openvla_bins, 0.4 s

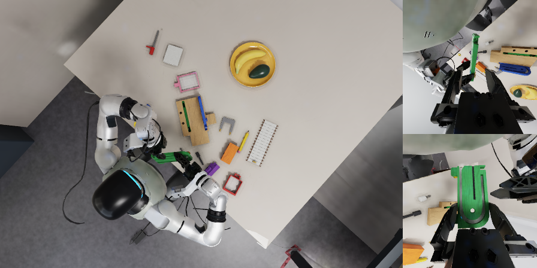R -82 87 1097, -67 -57 47, -23 -45 -87, 65. L -130 61 1057, 25 42 87, 1 -90 43, 46. Camera 1327, 0 -4 -100

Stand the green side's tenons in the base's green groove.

127 128 128 128 129 125 75 132 132 135 129 127 130 139
